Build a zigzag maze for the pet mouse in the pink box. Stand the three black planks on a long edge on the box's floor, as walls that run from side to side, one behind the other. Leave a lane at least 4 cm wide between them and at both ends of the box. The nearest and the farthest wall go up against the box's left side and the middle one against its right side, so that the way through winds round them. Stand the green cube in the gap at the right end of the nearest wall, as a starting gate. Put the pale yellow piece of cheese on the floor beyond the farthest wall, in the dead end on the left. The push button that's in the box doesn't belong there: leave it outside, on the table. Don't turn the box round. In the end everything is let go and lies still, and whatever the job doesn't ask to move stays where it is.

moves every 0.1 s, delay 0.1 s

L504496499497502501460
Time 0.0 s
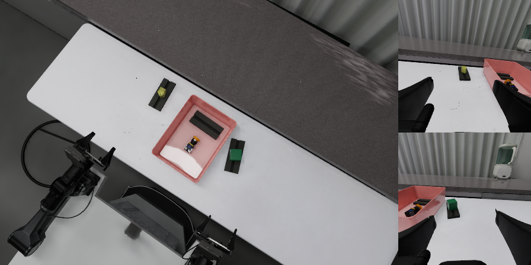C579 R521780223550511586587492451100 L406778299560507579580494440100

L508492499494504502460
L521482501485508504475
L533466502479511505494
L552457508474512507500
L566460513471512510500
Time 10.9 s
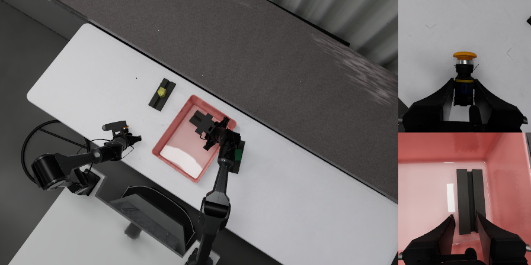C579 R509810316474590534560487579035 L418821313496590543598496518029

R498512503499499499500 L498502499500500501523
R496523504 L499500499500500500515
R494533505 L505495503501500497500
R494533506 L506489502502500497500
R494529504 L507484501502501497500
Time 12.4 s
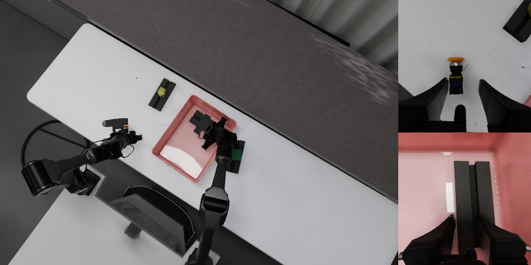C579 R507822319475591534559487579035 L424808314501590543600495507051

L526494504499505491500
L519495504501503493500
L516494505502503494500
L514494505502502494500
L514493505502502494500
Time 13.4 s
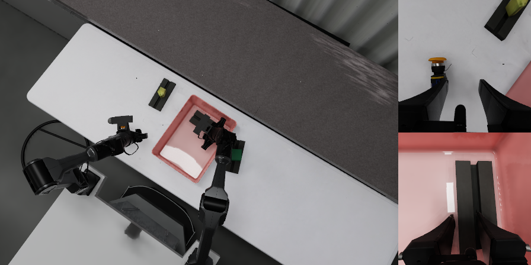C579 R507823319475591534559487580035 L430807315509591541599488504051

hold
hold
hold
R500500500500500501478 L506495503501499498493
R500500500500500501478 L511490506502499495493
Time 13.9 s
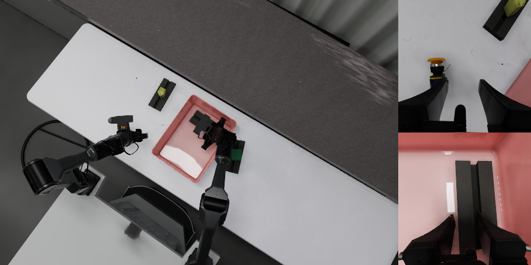C579 R507823319475591534559487580030 L430807315510591541599488504050

R500500500500500500487 L525476515504498489500
R501500500500500500487 L536465521506498484500
R501500500500500500487 L547450527508499479500
L552441529508499476500
R500494500 L554435526509501474500
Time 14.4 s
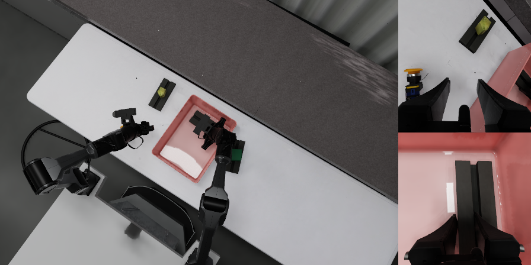C579 R507823319474591534559487580026 L445792323527583548594466505045

R500489500 L555432521509504474500
R500480500500501501490 L556436511509507475500
R500472500 L556439503508510476500
R497463498501502504490 L556449493507512479500
R495455496501504507490 L555455486507514481500
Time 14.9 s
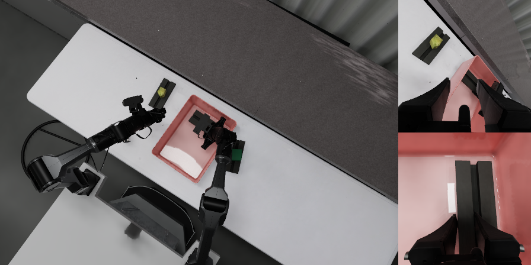C579 R506819318473591533559489580026 L463772329550569552582443497045

R491449494501508512490 L546465484506512484500
R490446492501512516490 L537470486505510487500
R491449493500516519490 L525475491504507489500
R491455494499519520490 L516477494504505491500
R489460496497522522490 L511479496504503492500
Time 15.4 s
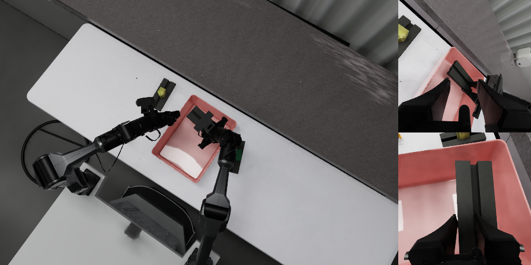C579 R503800317462584539572501569026 L476767324563563546575435486045

R487462499497523524490 L509478497504502492500
R477460502497525528490 L509478497504502492500
R470457504497527531490 L509478498504502492500
R464454506497525533490 L507481498503501493500
R460452507498522533490 L504486499502501495500
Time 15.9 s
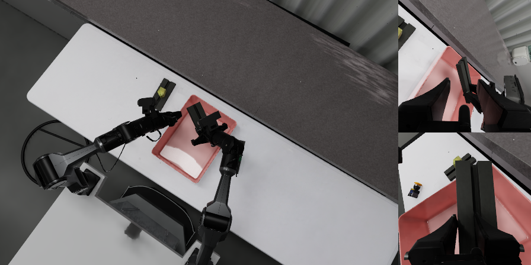C579 R497788316452573548586529543026 L478765324565560546573433484045

R465459507499515526490 L501490499501500496500
R474467506500511520490 L500493500
R485479505501506512490 L500497500
R492486503501504507490
R495490502501502505490
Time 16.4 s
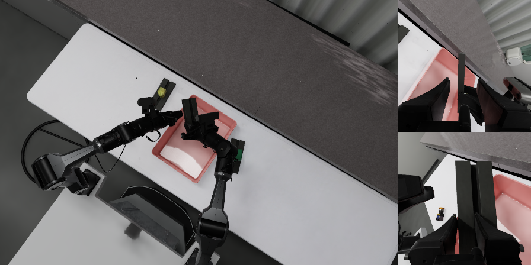C579 R488777318444561556582551527026 L478762324568556547570430483045

R495490502501501504490
R495490502501501504490
R495490502501501503490
R496491502502500503490
R497493501
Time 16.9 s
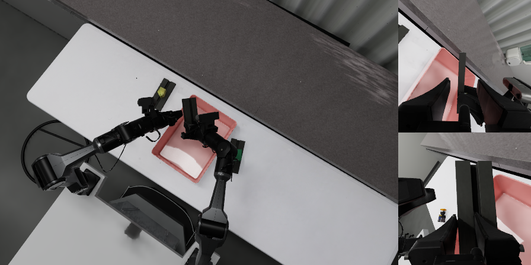C579 R487776319443559557581554525026 L478762324568556547570430483045

R499495501
R500497501
hold
hold
hold
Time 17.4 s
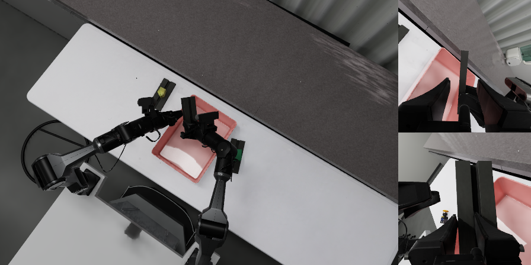C579 R486775319442558558580554526026 L478762324568556547570430483045

hold
hold
L505505504501500502500
L510510508501499503500
L520517514501499503500
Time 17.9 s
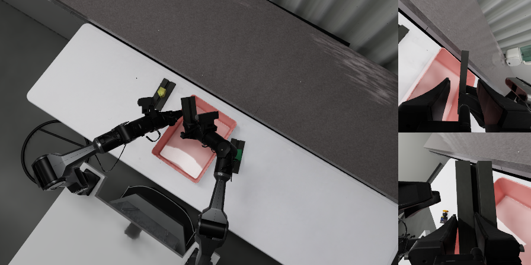C579 R486775319442558558580554526026 L479762324568556547570430483045

L527523519501500503500
L524519516
L517513511
L508504506
L504498504
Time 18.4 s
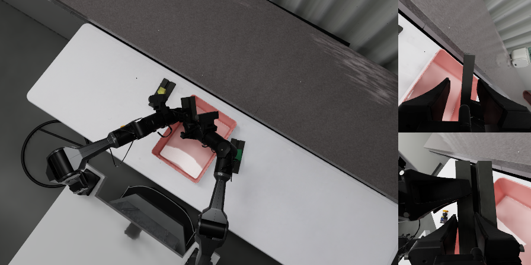C579 R486775319442558558580554526026 L487770329566559547572433484045

L502496503
L501496503
L501497502
L501498502
L500499502
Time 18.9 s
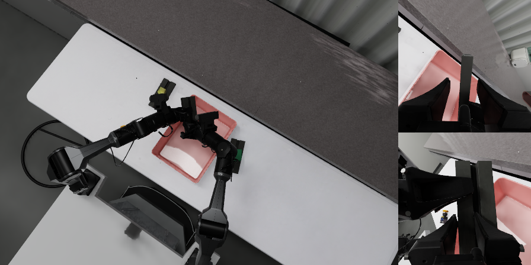C579 R486775319442558558580554526026 L487770330566558548572432483045

hold
hold
hold
L500500501500499500462
L500500500500499500462
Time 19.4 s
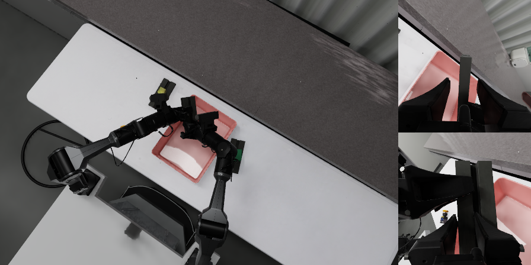C579 R486775319442558558580554526026 L487770330566558548572433483037

L500500500500499500477
L500500499500500500492
L500500499500500500492
L500501499500500500492
hold
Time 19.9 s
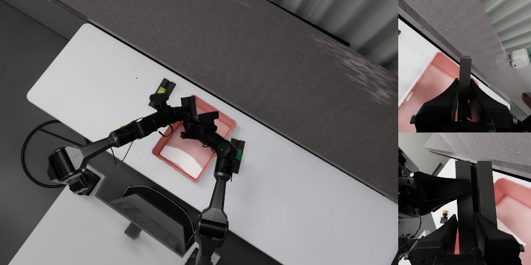C579 R486775319442557558580554527026 L487770330566558549572433483015

hold
hold
hold
R500501499499501500514
R500501499499501500506
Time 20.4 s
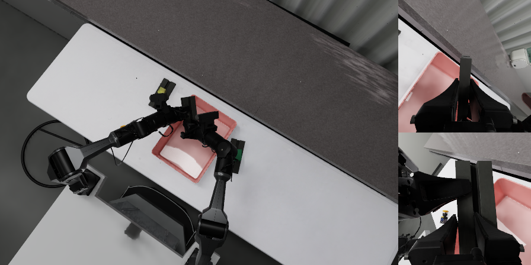C579 R487774319442557558580554527028 L487769330566557549572432483015

hold
hold
hold
hold
hold
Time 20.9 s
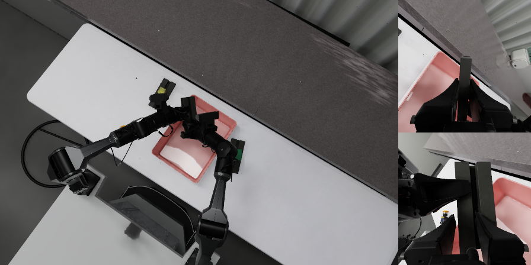C579 R487775319442557558580554526032 L487770330565558549572433483015

R502497497
R505494494500499499500
R510490490 L501502498502503504490
R512489487 L501505496503505507490
R517491485499500499500 L502512491507512516490
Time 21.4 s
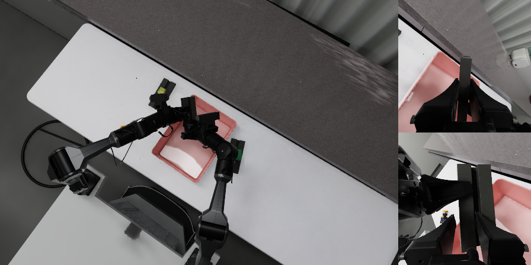C579 R488772318443558559581553526032 L487770330565558548573434481015

R519494485498500498500 L504518486510518523490
R525503485496501494500 L505523479513526529490
R531510485494503490500 L504526474514532531490
R545522483489506484500 L503526469514537531490
R556532480485508480500 L502526467512539531490
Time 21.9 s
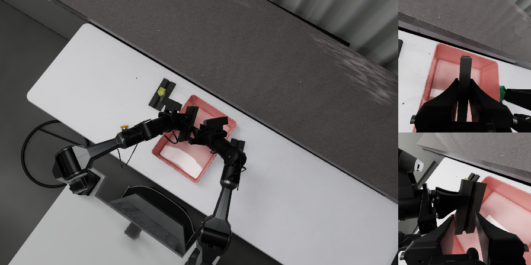C579 R497771312450564558585547523032 L490779322558572538578466447015

R564540476481510477500 L501524464511541529490
R568543473479511475500 L499522462509543527490
R569543471477512475500 L497520461507544524490
R569544468476512475500 L496518462506544522490
R561545469476512478500 L494516464504541519490
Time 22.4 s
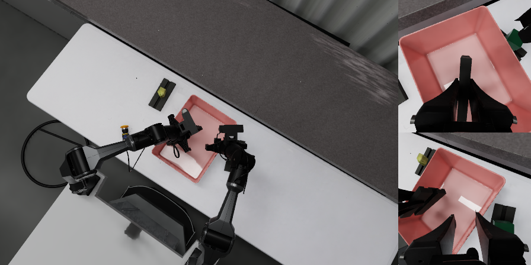C579 R524787300484590539598518499032 L491789306544588517531503405015

R553545469477511481500 L493514466502538517490
R540536475482508486500 L491512468501536515490
R530528480486506489500 L490511468500535515490
R521520486490503493500 L488511470499534514490
R515514490493501495500 L486511471498533514490
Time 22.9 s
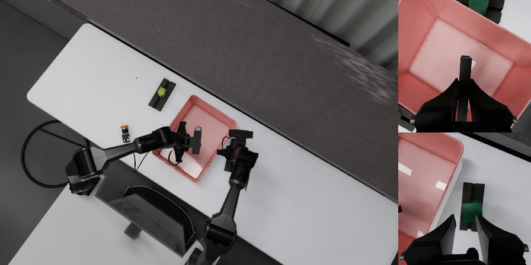C579 R536797292501597523599502487032 L489794296534594504483511402015

R512511492494500496500 L485510474497529512490
R512510493495500496500 L485508477496525511490
R511509493495500496500 L486506480495519509490
R511509493496500496500 L487504482495515508490
R510507494496501497500 L488502484495509507490
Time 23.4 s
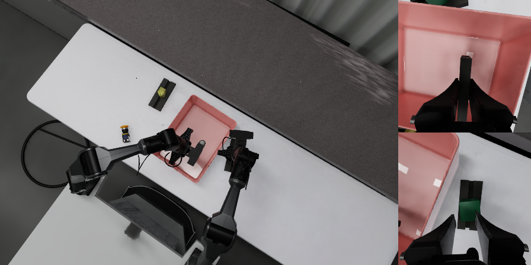C579 R537799291503598519599500487032 L486798291523597496447509415015

R507505496498501498500 L489501486495505506490
R503503498 L490501488494502505490
L490501489494502505490
L490501489494501505490
L490500489494501505490
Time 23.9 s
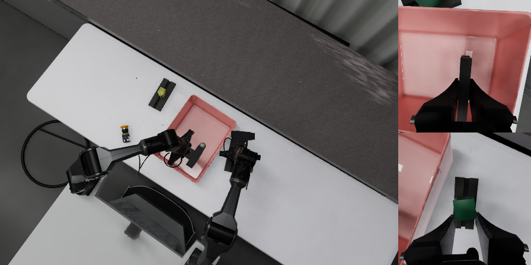C579 R539801290504598517599498486032 L486798289522597495444508417015

L491500491495501504490
L494500495497500503490
L496500497
L498500499
hold
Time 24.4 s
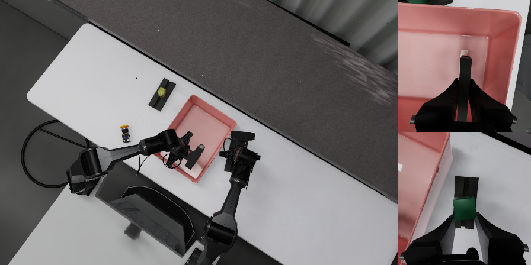C579 R539801290504598517599498486032 L484798287518598491443503418015

hold
hold
hold
R500505500500498500538 L501507498499500501490
R500511501500497500538 L503513497499500502490
R500522502500495500523 L503527497
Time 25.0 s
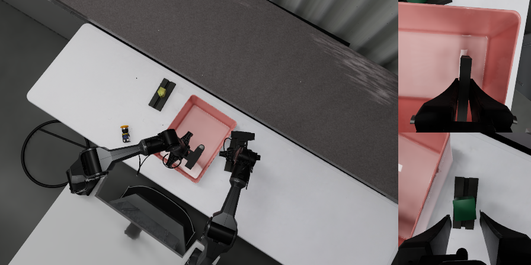C579 R539802290504598517599498486056 L484798287517598490443502418015

R499531503500493500505 L504537498
R499532503499495500500 L502536499
R500528503499497500500 L499532501
R500518503 L497521502
R500512502 L496513503
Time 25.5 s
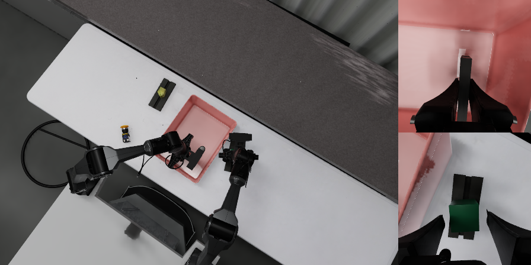C579 R539812290504598517600497491070 L483810287516598489444500417015

R499507501 L497507502
R499504501 L498504502
R499503500 L498503502
R499503500 L498503502
R499502500 L498503502
R499502500 L498503502
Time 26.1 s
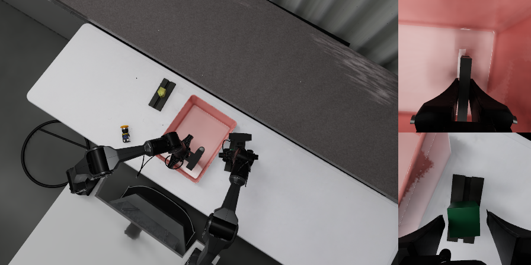C579 R539813291504598517600497491070 L483812286516598489444500417015

R499502500 L498503502
L498503502
L498502502
L498502501
L498502501
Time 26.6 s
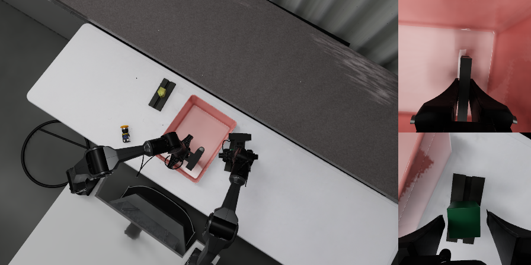C579 R539814291504598517600497493070 L483812287517598489443501418015

L499502501
L499502501
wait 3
R500500500500500500465 L499501500500500501540
R500500500500500500465 L499501500500500501540
R500500500500500500479 L500500500500500500536
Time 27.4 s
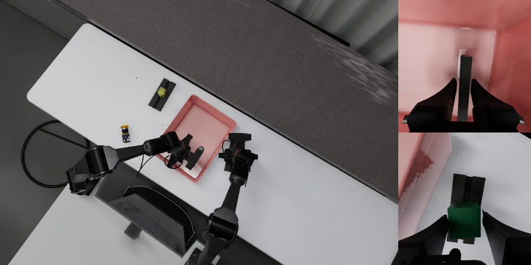C579 R539814291504598517600497492052 L483813287516598489444500417034

R500500500500500500489 L502497498500500500516
R500500500500500500489 L502497497
R500500500500500500489 L502497498
L502497498
L502497499
L501490499
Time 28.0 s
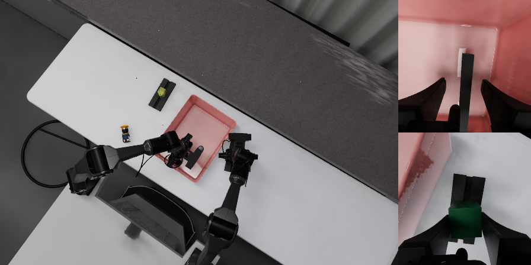C579 R539814291504598517600497492047 L482813288516598490444501417059

L500484499
R500493500 L497471501500499499500
R499485500 L496459504500497499500
R500469500501497499490 L496454520503487497500
R501453500502495496490 L495456535505478496500
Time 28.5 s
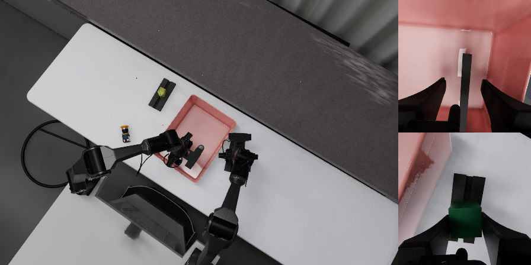C579 R539812290504599516600498493047 L482803289516598490445501416059

R500435502506488490490 L492463556507466494500
R499425503508482484490 L491467570508458491500
R486433506509478485490 L488472577508453489500
R475444507508476488490 L488474581509451486500
R457462507507474494490 L486478580509451484500
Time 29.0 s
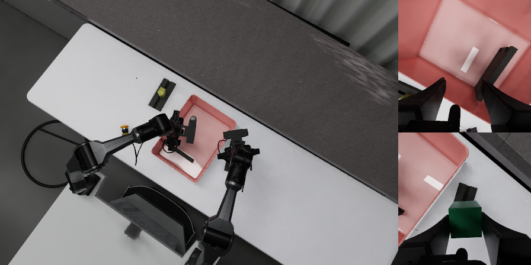C579 R536790293511596526598485512047 L479793311522597509492511401059

R444474507505471498490 L483480580509451483500
R434488502502470501490 L480488574508453484500
R428500498499469504490 L478494569506455484500
R435514488495471503490 L474507563503455485500
R444522482492472501490 L470521559500455486500
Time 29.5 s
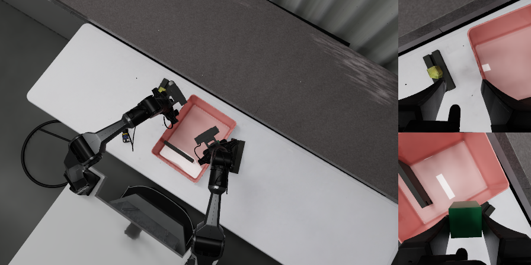C579 R512784294499595531585484550047 L471790341523592533559514420059

R459530473487474498490 L468529551499457487500
R469535468485475495490 L468532545498460488500
R480529470486480495490 L476523534500470490500
R489523475488485495490 L484514525502480493500
R496513484492492497490 L494504516503490496500
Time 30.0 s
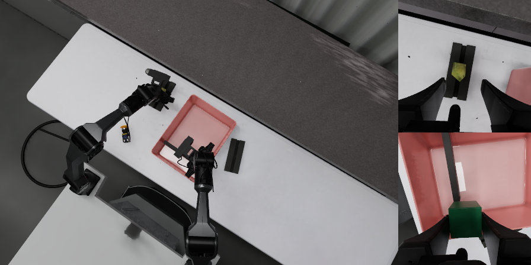C579 R495796283493599515563493578047 L458802358513592538594501465059

R499508490495496498490 L499499511504497497500
R500505493496499499490 L500496509505500498500
R500505495496499499490 L501495509505501499500
R500504495497499499490 L500495508504500499500
R500504495497499499490 L500495508504500499500
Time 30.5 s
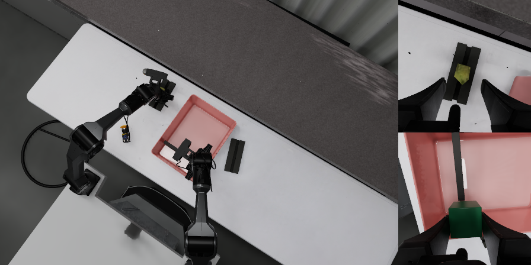C579 R495798281494599512559494580047 L458804359513591539596499471059

R500503496497499499490 L500495507504501499500
R500503496 L501496505503501499500
R500502498 L500497503
L499498501
hold
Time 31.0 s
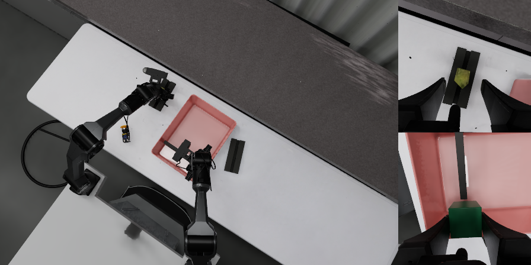C579 R495799280495599509559496581047 L458803361514590541595499470059

hold
L501498500
L501498500
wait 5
R501505500499500501490 L500505501
R502511499 L500511503
R502524499498500501490 L501522505
R501535499 L501534507
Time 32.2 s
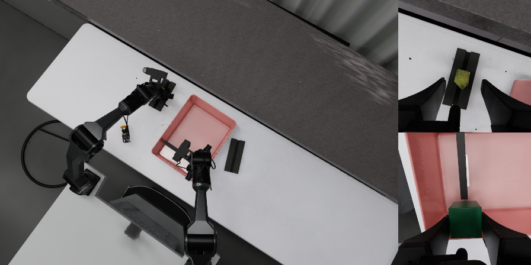C579 R495800280495600507558497582047 L458803361515589542595498470059

R501540500 L501536507
R502538501 L500533505
R502529502 L500523503
R501522502 L500517502
R501515501 L500512501
